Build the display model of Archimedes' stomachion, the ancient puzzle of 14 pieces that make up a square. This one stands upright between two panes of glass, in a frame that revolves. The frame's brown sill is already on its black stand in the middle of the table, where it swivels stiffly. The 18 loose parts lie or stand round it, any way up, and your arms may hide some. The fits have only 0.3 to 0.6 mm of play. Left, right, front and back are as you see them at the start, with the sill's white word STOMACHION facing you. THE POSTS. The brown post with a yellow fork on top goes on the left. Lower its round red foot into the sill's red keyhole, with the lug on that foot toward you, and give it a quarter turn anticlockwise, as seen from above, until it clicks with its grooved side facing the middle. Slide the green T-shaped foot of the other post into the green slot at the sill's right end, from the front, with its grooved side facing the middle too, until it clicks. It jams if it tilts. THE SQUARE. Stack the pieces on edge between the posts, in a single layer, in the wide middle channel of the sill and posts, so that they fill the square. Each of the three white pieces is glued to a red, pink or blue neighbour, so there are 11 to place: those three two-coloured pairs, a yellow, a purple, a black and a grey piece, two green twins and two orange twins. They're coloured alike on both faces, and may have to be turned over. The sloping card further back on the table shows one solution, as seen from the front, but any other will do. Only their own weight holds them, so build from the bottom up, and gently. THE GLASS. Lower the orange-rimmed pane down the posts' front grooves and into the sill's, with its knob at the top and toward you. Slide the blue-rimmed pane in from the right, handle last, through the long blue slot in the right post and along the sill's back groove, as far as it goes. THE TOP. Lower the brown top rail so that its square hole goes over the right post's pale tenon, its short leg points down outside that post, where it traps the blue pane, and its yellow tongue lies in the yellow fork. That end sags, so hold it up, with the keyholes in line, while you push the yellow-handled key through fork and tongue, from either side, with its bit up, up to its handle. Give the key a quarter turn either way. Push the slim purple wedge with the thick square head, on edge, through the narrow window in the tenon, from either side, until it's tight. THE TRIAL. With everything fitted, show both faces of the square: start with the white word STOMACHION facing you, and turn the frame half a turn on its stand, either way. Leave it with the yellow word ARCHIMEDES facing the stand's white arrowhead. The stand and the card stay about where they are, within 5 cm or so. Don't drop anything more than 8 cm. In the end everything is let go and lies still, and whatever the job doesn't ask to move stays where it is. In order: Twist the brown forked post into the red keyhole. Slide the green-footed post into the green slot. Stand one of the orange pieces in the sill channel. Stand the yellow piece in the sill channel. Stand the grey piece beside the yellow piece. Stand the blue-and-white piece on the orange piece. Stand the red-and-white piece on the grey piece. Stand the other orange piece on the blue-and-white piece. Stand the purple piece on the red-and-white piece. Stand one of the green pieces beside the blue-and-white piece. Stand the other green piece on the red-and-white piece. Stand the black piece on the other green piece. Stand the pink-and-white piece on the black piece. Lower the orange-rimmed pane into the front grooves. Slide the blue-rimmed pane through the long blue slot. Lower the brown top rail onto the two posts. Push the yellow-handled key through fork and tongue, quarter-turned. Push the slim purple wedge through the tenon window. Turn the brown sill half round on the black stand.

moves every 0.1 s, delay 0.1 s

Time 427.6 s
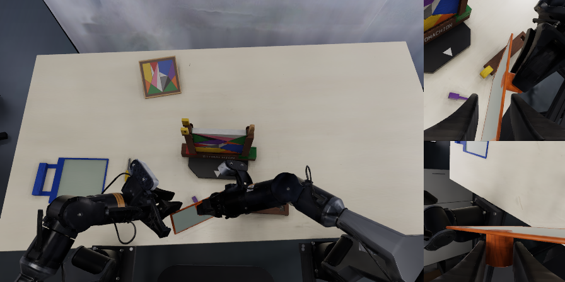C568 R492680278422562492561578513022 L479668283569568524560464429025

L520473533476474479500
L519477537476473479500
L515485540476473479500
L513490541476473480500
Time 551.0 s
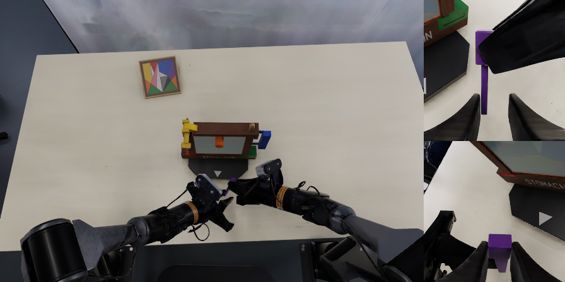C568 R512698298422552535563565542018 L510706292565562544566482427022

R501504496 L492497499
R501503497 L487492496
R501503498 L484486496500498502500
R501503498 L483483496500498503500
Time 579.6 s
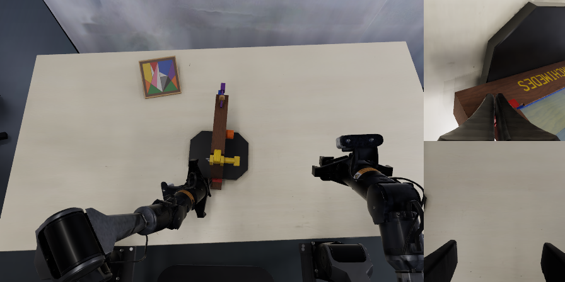C568 R574671306500582557600499500069 L497716305537576554488447584000

L547500496510497493500
L552494505508497491500
L552491512504494489500
L550490518501490488500
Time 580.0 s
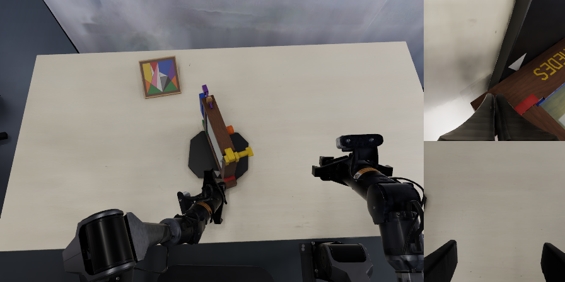C568 R574671306500582557600499500069 L508719304537570561482441579000

L542489521499486487500
L536489522499483487500
L531489525504484491500
L527489526509487496500
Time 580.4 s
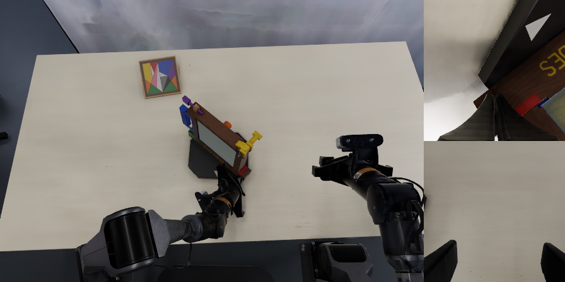C568 R574671306500582557600499500069 L519719309535568565462447576000

L523489525512490500500
L519489523513492504500
L516489521513494506500
L513489519512496507500
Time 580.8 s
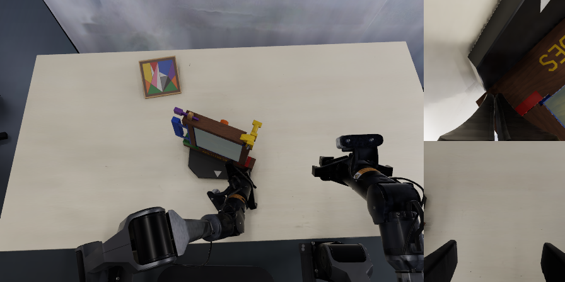C568 R574671306500582557600499500069 L524719314525562574453441566000

L511489518511497506500
L509489515509498504500
L508489515508498504500
L507489515508497505500
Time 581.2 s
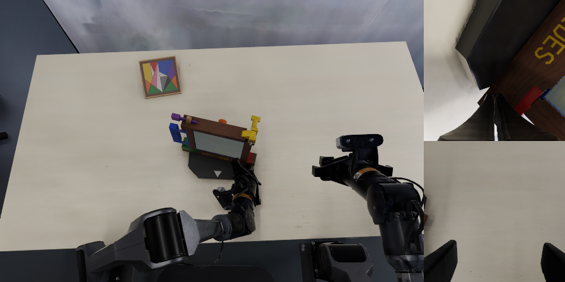C568 R574671306500582557600499500069 L526719317518559579455434560000

L508489516509496506500
L507489515508497505500
L505489513507498503500
L504489511505500501500
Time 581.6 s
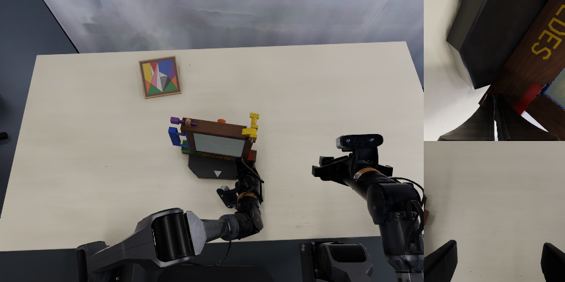C568 R574671306500582557600499500069 L527719319512556582457429556000

L504489510505500500500
L504489510505500500500
L504489510504500500500
L504489510504500500500
L503490509504500500500
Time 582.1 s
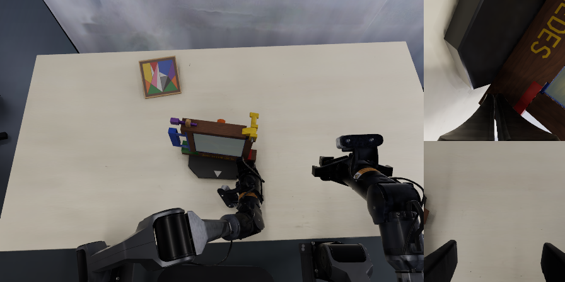C568 R574671306500582557600499500069 L528719320512556582457428555000

L502490508504500500500
L502491508504500500500
L501491508503500500500
L501492507
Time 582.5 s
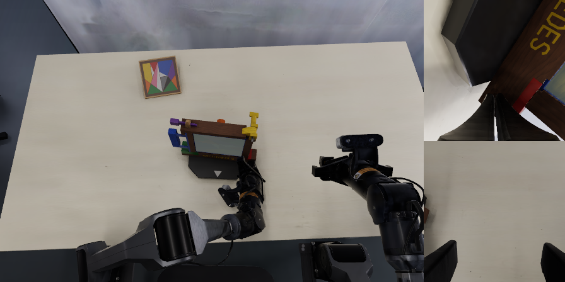C568 R574671306500582557600499500069 L528718320512555583457428554000

L500494506
L499495504
L498496503
L498497503
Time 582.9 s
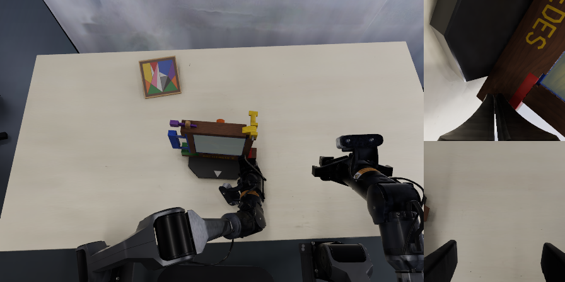C568 R574671306500582557600499500069 L529717321513554583458427554000

L498497503
L498498502
L498498502
L497498491
L496498480499500500500
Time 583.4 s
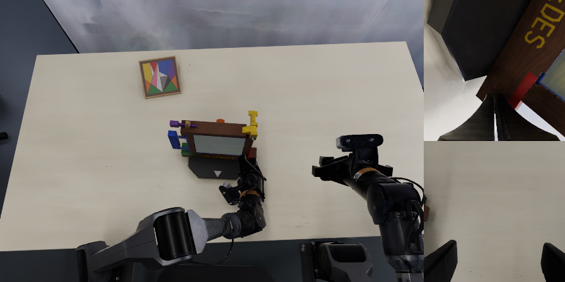C568 R574671306500582557600499500069 L529717321513554583458427554000

L496491474
L497489468498502500500
L497485466497506500500
L496479466496508501500
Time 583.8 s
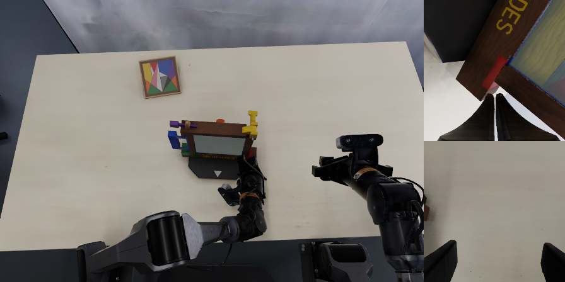C568 R574671306500582557600499500069 L528709319512549586455425549000

L492466475496511501500
L490456483496514501500
L486452488497517502500
L483451491498520502500
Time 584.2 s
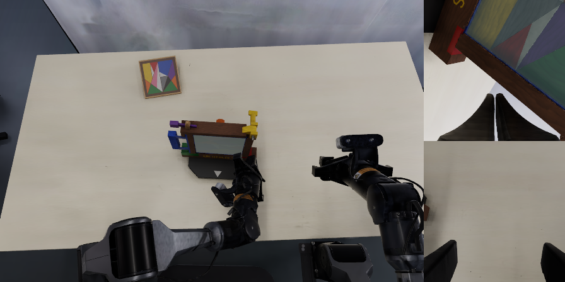C568 R574671306500582557600499500069 L524691316520547586458425551000

L482452494501523504514
L483452495504525505511
L484452497510528508519
L484453497514531511511
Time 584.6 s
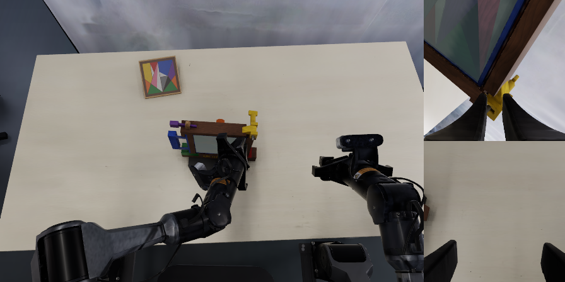C568 R574671306500582557600499500069 L515668319535541584468421552014

L483460496518532516518
L483468493521532521512
L483481488521531526518
L482492485520529529513
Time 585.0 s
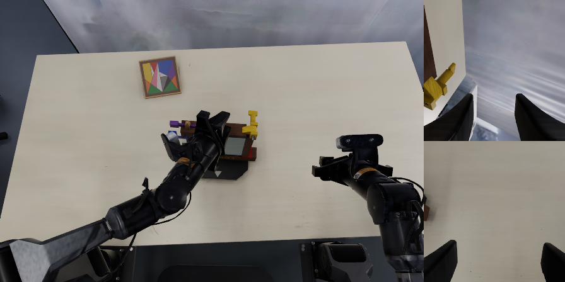C568 R574671306500582557600499500069 L505648324551527581493407535036

L480505483518526533519
L477515482516524535513
L473526482513521538518
L469533482510519539512
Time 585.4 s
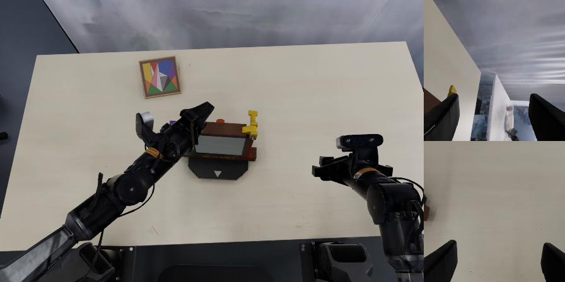C568 R574671306500582557600499500069 L494642324559526577531405508060

L462541482505516541507
L456547481502514542500
L450550479498512543500
L445552478496510543500
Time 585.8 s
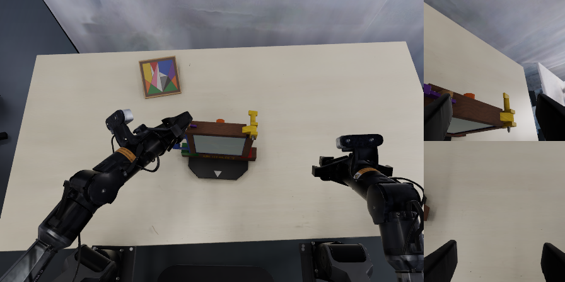C568 R574671306500582557600499500069 L478648322552541575569428492070

L442552475492507541500
L440551473490505539500
L439547470486503536500
L439545468484501533500
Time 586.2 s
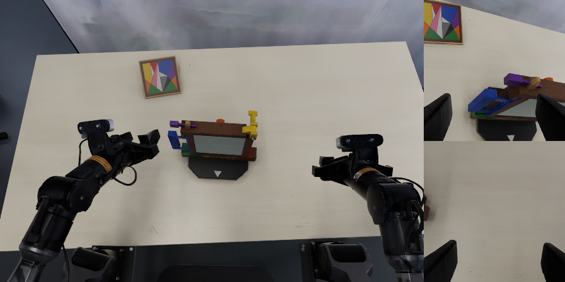C568 R574671306500582557600499500069 L456658317531560573593465490070

L446540467483500528500
L452536466483499524500
L463531468484499519500
L471527470485499515500
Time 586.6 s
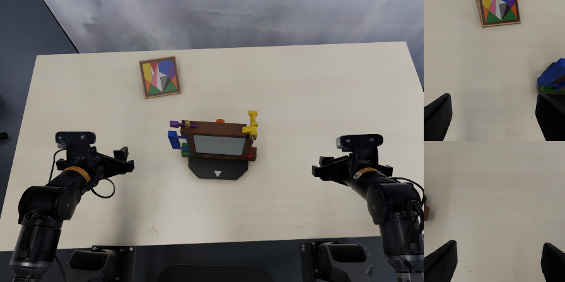C568 R574671306500582557600499500069 L437664310507573568600495495070

L485523477487500508500
L496520483489501503500
L504519486490502499500
L507518487490502498500
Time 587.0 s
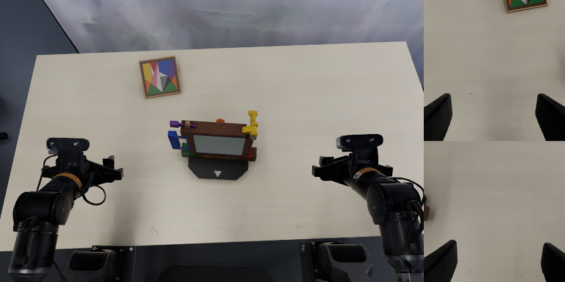C568 R574671306500582557600499500069 L430666307497576565600506497070

L508518488491502498500
L508518488491501498500
L507515490492501498500
L505509494495501498500
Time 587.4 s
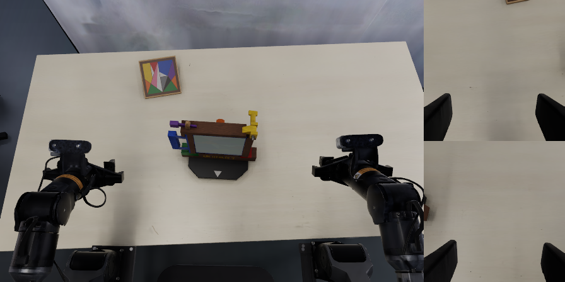C568 R574671306500582557600499500069 L430669305497579561600506496070

L504504497497500498500
L503502499
hold
hold
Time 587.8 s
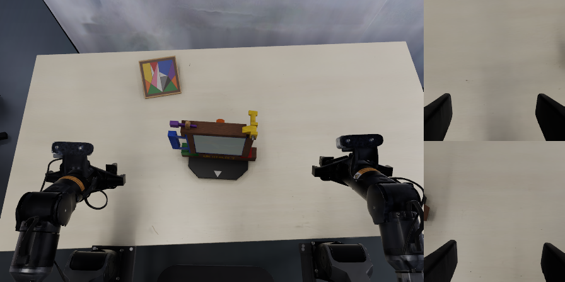C568 R574671306500582557600499500069 L431670303498581559600505496070

hold
hold
hold
hold
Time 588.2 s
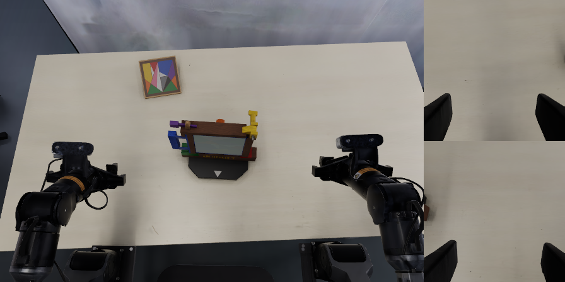C568 R574671306500582557600499500069 L431670303499581559600504496070

hold
hold
hold
hold
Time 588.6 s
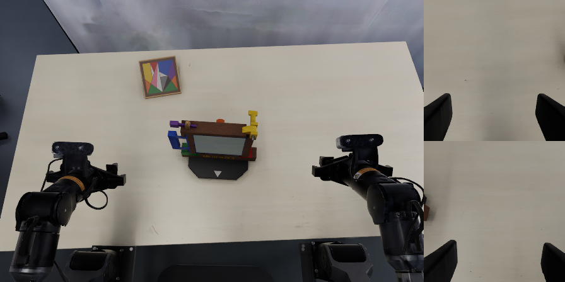C568 R574671306500582557600499500069 L431670303499581559600504496070

hold
hold
hold
hold
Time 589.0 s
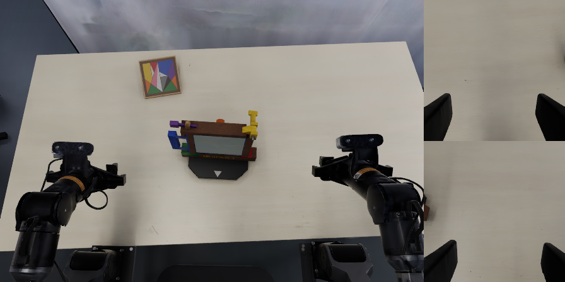C568 R574671306500582557600499500069 L431670303499581559600504496070

hold
hold
hold
hold
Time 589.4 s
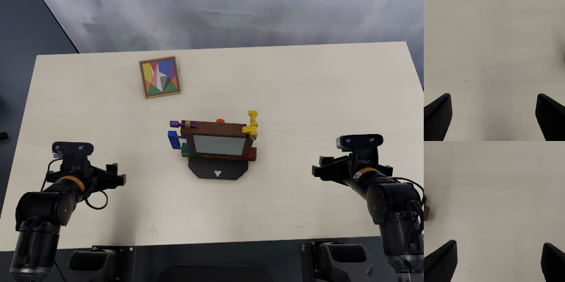C568 R574671306500582557600499500069 L431670303499581559600504496070

done
